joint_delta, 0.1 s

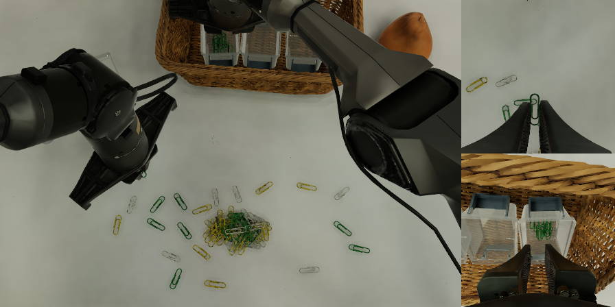R joints 35 150 -137 -11 62 36, 507 2 77, 34 7 -94, -2 100 7, 16. L joints -35 103 -57 6 42 -91, 276 123 84, 10 -1 -99, 76 -64 9, 6. Camera -8 -1 724, 43 0 -91, -2 -100 -1

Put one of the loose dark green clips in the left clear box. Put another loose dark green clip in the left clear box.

R502414594501491487505 L530517434528527599494
